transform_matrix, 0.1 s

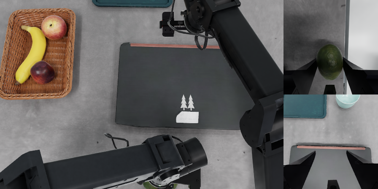R 522 -151 134, 45 0 -89, 0 -100 0, 84. L 137 -61 28, 0 -5 -100, -100 8 0, 58. Camera -3 -4 848, 42 -2 -91, -1 -100 1
right matrix: 0.893 -0.001 0.450 0.522 0.001 -1.000 -0.003 -0.151 0.450 0.003 -0.893 0.134; gripper: 0.084
left matrix: -0.082 -0.997 0.000 0.137 -0.995 0.082 -0.055 -0.061 0.055 -0.004 -0.998 0.028; gripper: 0.058

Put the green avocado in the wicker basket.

left matrix: -0.008 -1.000 0.007 0.145 -0.996 0.008 -0.091 -0.055 0.091 -0.007 -0.996 0.079; gripper: 0.045
